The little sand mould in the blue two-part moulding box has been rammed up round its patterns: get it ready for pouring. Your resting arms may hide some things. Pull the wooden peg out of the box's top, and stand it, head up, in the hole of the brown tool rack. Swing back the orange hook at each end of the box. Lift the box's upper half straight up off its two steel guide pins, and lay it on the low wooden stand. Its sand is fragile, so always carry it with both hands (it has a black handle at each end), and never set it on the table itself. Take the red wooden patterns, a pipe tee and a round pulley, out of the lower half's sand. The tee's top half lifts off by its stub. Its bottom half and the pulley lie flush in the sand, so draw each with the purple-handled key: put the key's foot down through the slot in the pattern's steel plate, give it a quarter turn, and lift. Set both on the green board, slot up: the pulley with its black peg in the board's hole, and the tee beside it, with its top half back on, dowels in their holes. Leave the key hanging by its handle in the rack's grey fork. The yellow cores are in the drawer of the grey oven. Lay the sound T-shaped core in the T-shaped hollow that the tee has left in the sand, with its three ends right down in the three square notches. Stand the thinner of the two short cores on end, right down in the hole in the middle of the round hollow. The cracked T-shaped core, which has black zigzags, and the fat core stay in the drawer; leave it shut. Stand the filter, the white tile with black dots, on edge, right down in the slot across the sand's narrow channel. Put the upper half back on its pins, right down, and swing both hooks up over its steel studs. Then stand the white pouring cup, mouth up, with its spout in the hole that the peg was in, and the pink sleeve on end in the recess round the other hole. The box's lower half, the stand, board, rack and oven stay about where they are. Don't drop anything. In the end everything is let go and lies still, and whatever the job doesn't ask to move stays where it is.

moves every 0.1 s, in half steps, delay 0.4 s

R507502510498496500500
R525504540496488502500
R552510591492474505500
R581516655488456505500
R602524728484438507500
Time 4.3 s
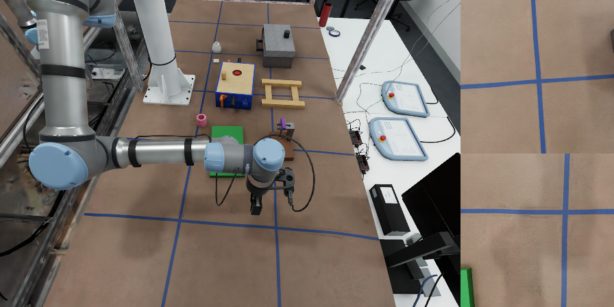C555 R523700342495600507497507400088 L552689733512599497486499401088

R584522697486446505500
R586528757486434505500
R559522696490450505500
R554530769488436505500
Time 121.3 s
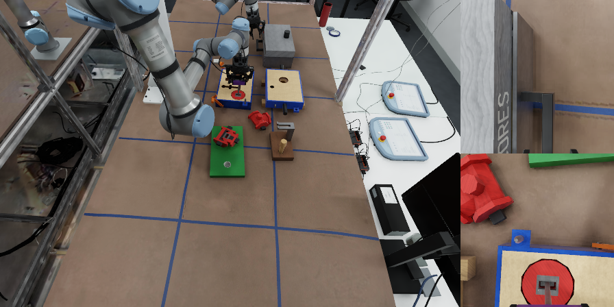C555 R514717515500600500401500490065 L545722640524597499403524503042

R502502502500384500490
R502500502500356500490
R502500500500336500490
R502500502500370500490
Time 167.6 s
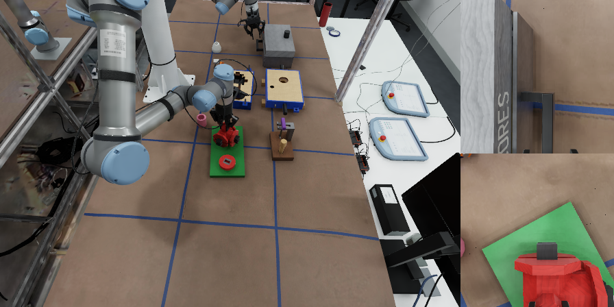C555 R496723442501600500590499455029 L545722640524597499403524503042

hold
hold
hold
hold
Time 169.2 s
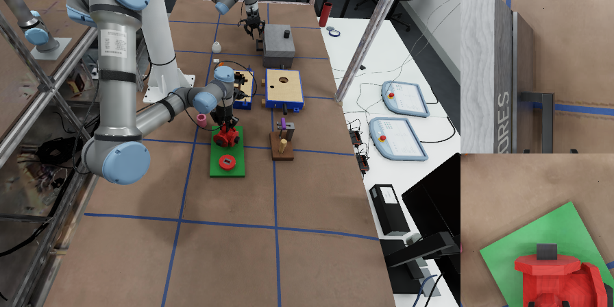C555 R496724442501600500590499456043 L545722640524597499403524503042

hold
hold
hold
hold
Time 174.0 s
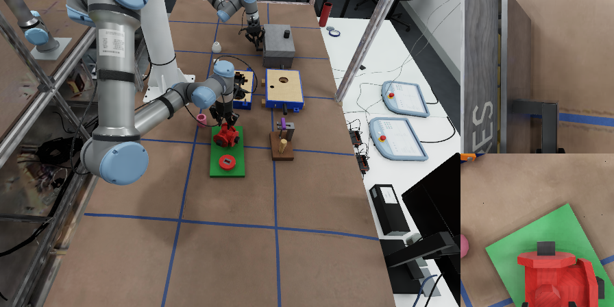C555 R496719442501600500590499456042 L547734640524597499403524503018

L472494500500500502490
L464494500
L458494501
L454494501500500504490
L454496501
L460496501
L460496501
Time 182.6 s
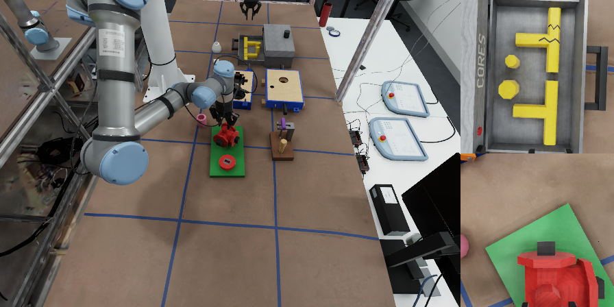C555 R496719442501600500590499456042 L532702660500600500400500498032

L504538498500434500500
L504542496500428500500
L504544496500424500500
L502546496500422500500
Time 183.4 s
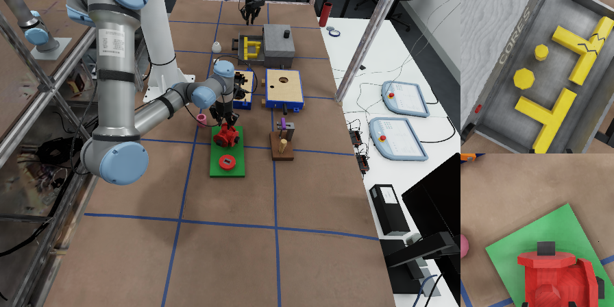C555 R496719442501600500590499456042 L533710660500600500414500450032

L500546496500420500500
L500544496500424500500
L498542496498426500500
L498540496498430500500
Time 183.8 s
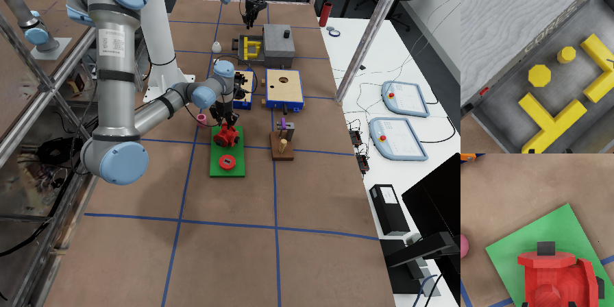C555 R496719442501600500590499456042 L533716659500600501435501424032

L498538498498436500500
L498534498500442500500
L498530498500448500500
L498524498500456500500
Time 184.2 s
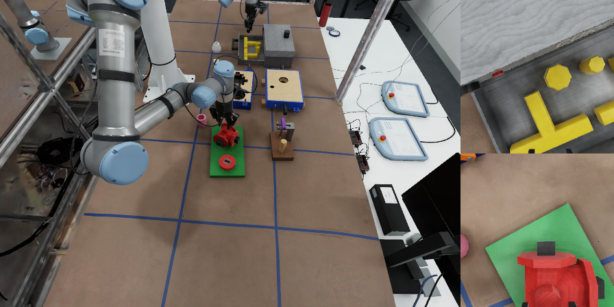C555 R496719442501600500590499456042 L533721659500600500463500407032

L498520498500466500500
L498514498500476500500
L498508500500484500500
L498504500500492500500
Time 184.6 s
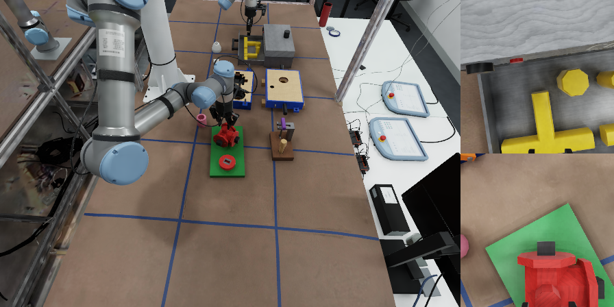C555 R496719442501600500590499456042 L533725658500600500486500401032

hold
hold
hold
L504512502500500500510
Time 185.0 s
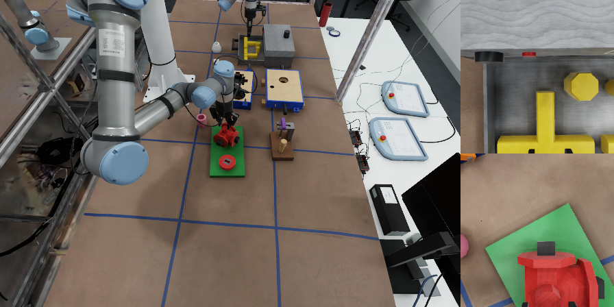C555 R496719442501600500590499456042 L533727658500600500496500400032

L508524501500500500510
L510534501500500500510
L512540501500500500510
L512544499500500502506
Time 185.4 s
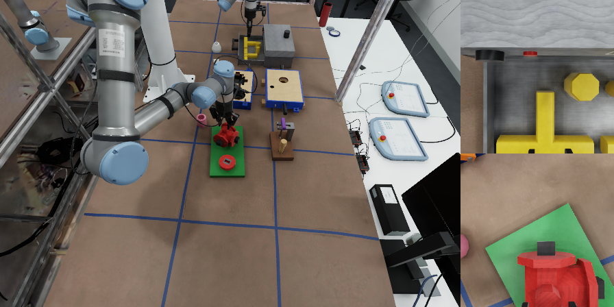C555 R496719442501600500590499456042 L533727658500600500496500400032

L512544499
L510546499
L506548500
L504548500
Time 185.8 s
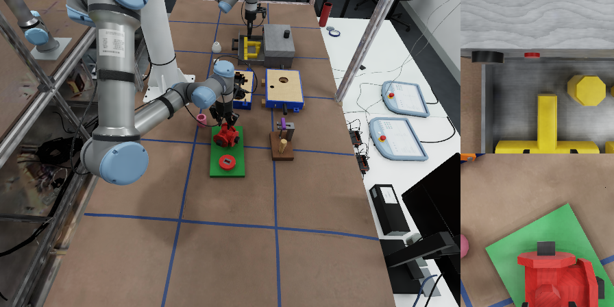C555 R496719442501600500590499456042 L534731659500600500497500400042

L502540500
L502532498
L502524498
L502518498
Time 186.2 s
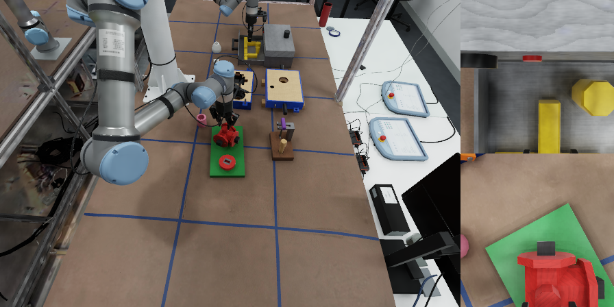C555 R496719442501600500590499456042 L535737659499600500497500400042

L500512498
L500508498
L500504498500500500460
L502502498500500498460
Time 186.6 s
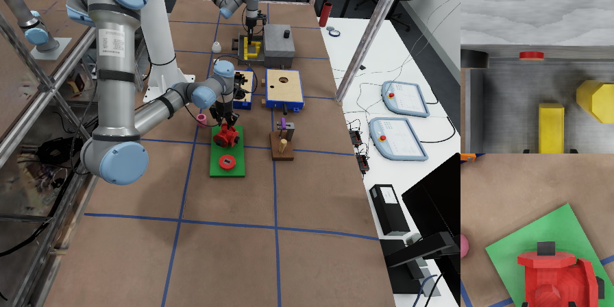C555 R496719442501600500590499456042 L535741659499600500497500400042

L502500498500500498460
hold
L500500500500500500465
L500500500500500500476
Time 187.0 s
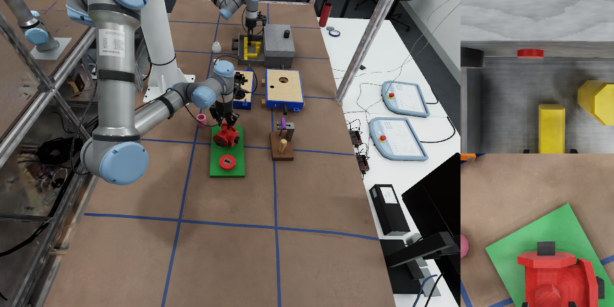C555 R496719442501600500590499456042 L535741659499600500497500400042

L500500500500500500476
L500500500500500500476
hold
hold
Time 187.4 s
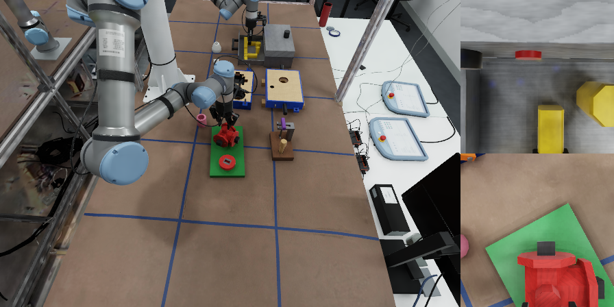C555 R496719442501600500590499456042 L535742658500600500497500400025

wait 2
L500492500
L500484500
L500472500
L500462502
L500462502
L500458502
L500456502
L500452500
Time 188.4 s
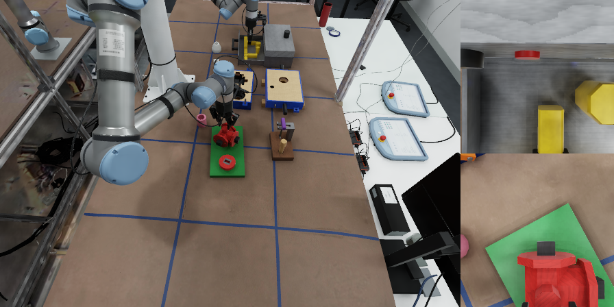C555 R496719442501600500590499456042 L535740658500600500497500400025

L500450500
L502454500
L502466502
L502478502
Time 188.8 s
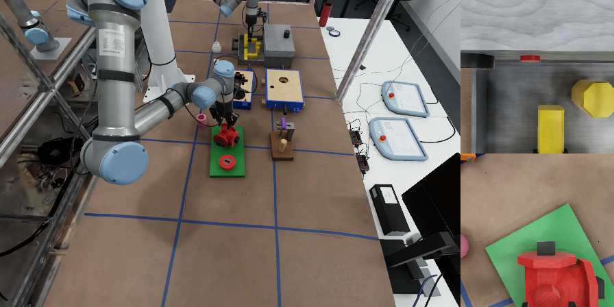C555 R496719442501600500590499456042 L535735658500600500497500400025

L500486502
L500492502
L500496500
hold
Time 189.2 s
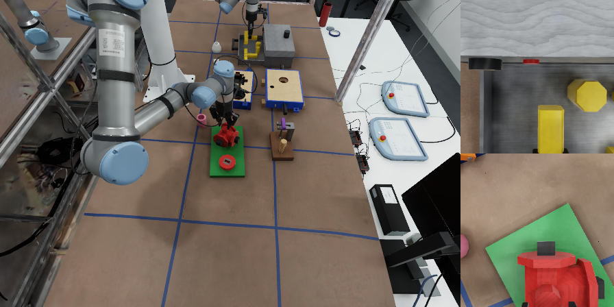C555 R496719442501600500590499456042 L535730658500600500497500400025

hold
hold
hold
L502498496500498500490
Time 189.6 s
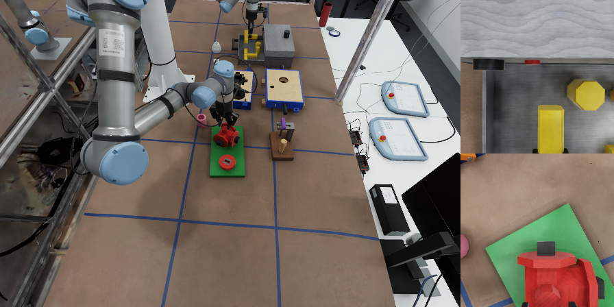C555 R496719442501600500590499456042 L535729658500600500497500400025

L505490482500490500490
L507476461500478500490
L510460437498466500490
L512444415498452498490
L511428397496440498490
L510416383496430498490
L506406375496424498490
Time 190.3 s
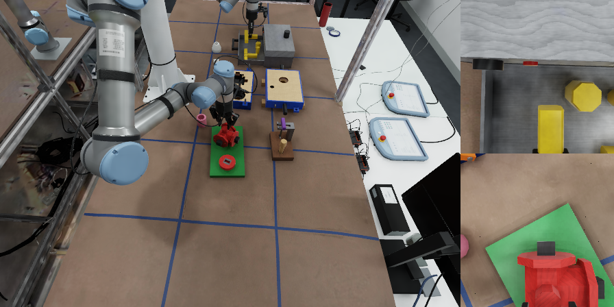C555 R496719442501600500590499456042 L535727656500600500502500400025

L501400372496420498490
L495396374496420498490
L490396382494422500490
L487402393494426500490
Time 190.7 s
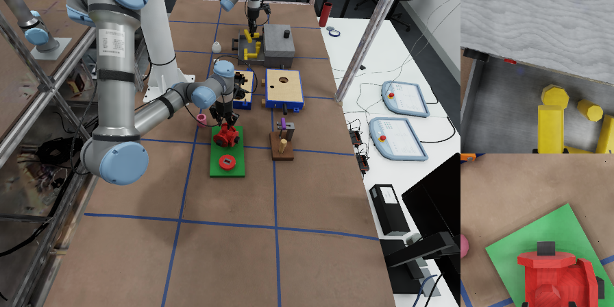C555 R496719442501600500590499456042 L537718643501600499528498404025

L486412409494434500490
L485428425496444500490
L488446445496460500490
L492466464498474500490
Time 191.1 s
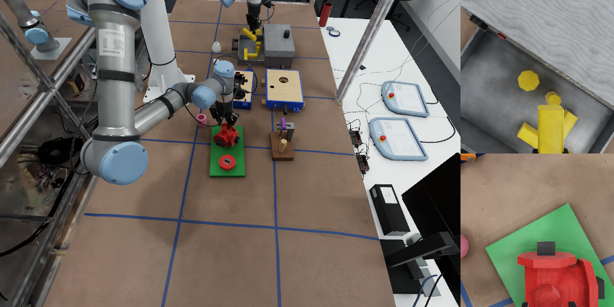C555 R496719442501600500590499456042 L537706629502600497558496419025

L495480478500486500490
L497490488500492500490
L497496492
L498498496
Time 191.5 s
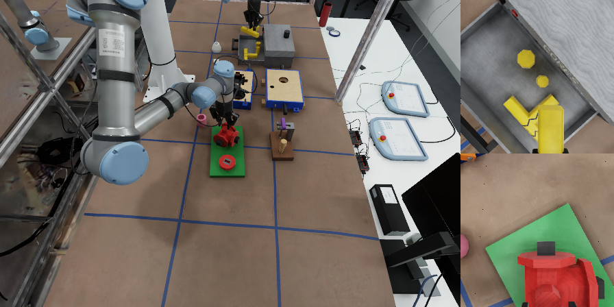C555 R496719442501600500590499456042 L535698621503600496574495433025

hold
L499504492
L498514476500494500490
L497530450502486502490
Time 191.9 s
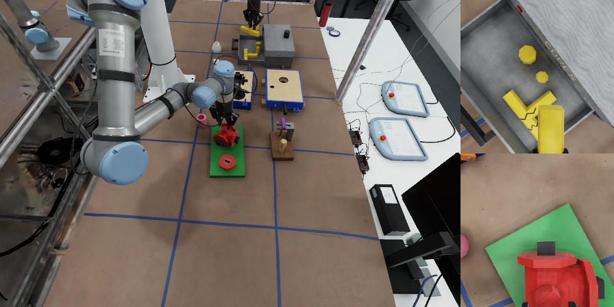C555 R496719442501600500590499456042 L535696619503600496576495436025

L493550420502478502490
L486568389502468504490
L476584359504462504490
L465594334504454504490
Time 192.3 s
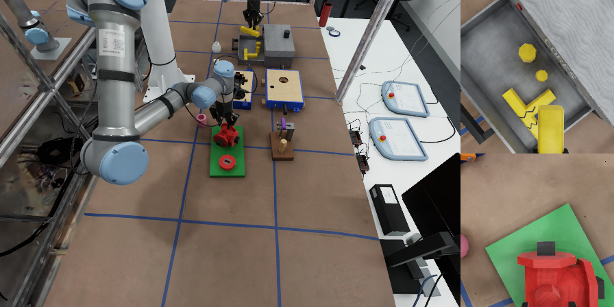C555 R496719442501600500590499456042 L535697618503600496577495437025

L451600315504450504490
L438602302504448504490
L424598295502446504490
L414592299502448502490
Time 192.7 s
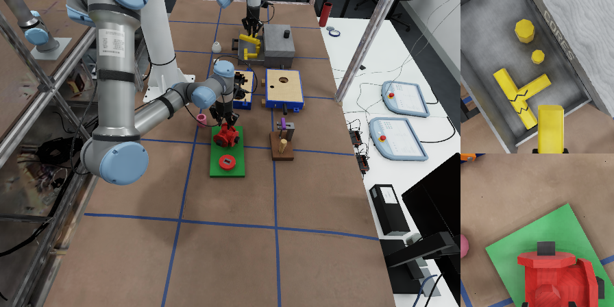C555 R496719442501600500590499456042 L533705604502600497585497448025

L409582310502452502490
L412568330500456502490
L422554359500464502490
L439540396500474502490
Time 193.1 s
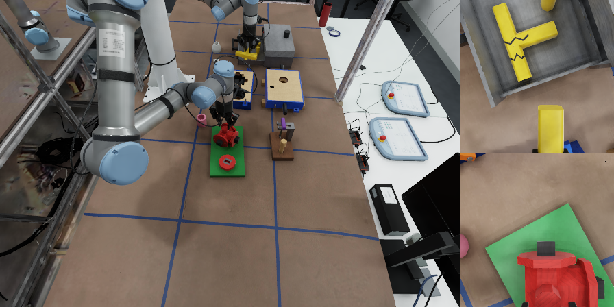C555 R496719442501600500590499456042 L525717580501600499595499468025

L459526433500484500490
L477516461500490500490
L489508481
L495506490
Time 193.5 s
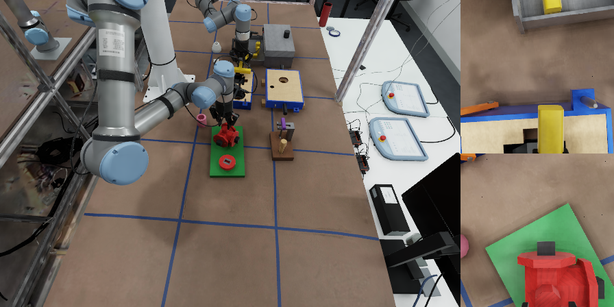C555 R496719442501600500590499456042 L515725560500600500599500485025

L498504496
hold
hold
hold
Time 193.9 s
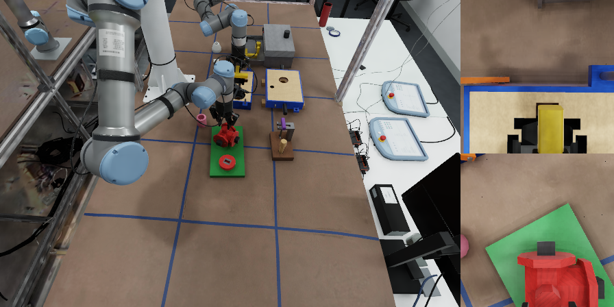C555 R496719442501600500590499456042 L512727555500600500599500490025

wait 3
L500504500
L500506500
L500510500
L500512500
L500512500
L500512500
L500510500
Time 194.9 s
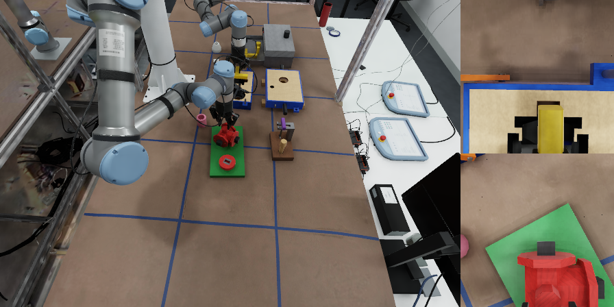C555 R496719442501600500590499456042 L512727555500600500599500490025

L500510500
L500510500
L500510500
L500508500
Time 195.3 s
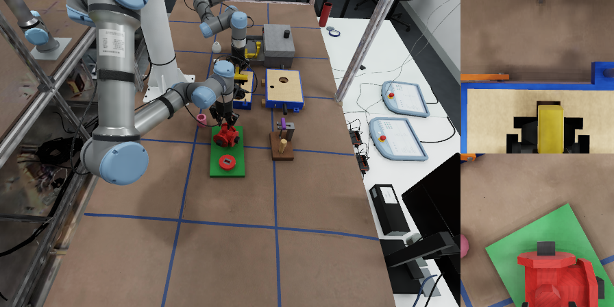C555 R496719442501600500590499456042 L512729555500600499599500490025

L500508502
L500508502
L500508502
L500508502
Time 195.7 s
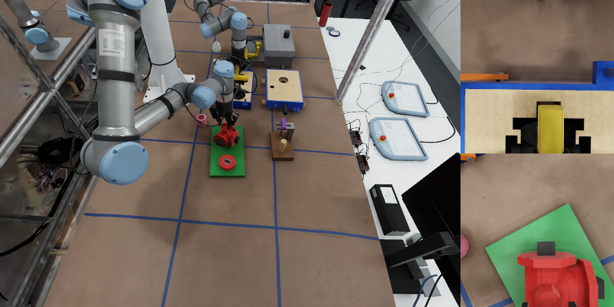C555 R496719442501600500590499456042 L512730555500600500599500490025

L500510502
L500510502
L498510502
L498508502
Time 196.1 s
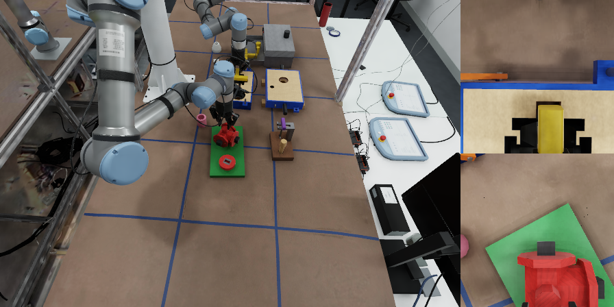C555 R496719442501600500590499456042 L512731555500600499599500489025

L498506502
L500504502
L500504502
hold
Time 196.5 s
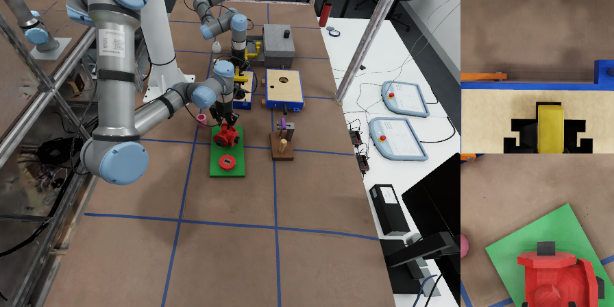C555 R496719442501600500590499456042 L512731555500600499599500489025

hold
hold
hold
hold
L500506500
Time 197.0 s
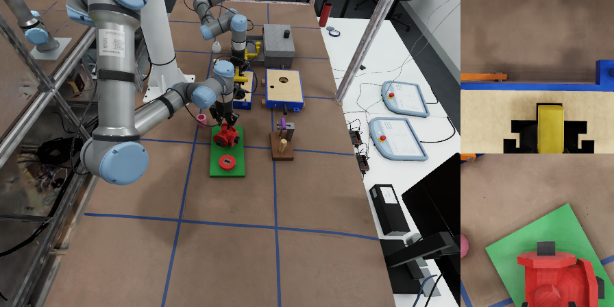C555 R496719442501600500590499456042 L512732555500600500599500490025

L500514500
L500514500
L500512500
L500506500500500500514
L500504500500500500507
L500500500500500500507
L500500500500500500507
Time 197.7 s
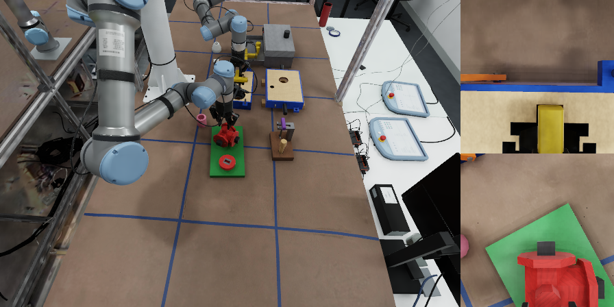C555 R496719442501600500590499456042 L512734555500600500599500490025

L500498500500500500507
hold
hold
hold
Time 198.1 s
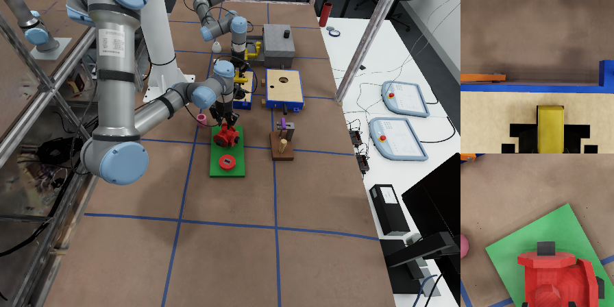C555 R496719442501600500590499456042 L512734555500600500599500490035

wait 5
L500488500
L500476500
L500466500
L502458500
L502460498
L502458498
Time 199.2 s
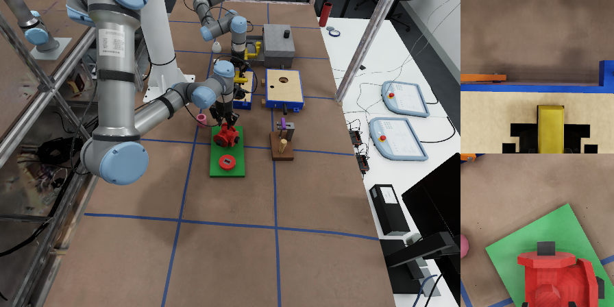C555 R496719442501600500590499456042 L512733555500600500599500490031

L502456498
L502454498
L502452498
L500450498
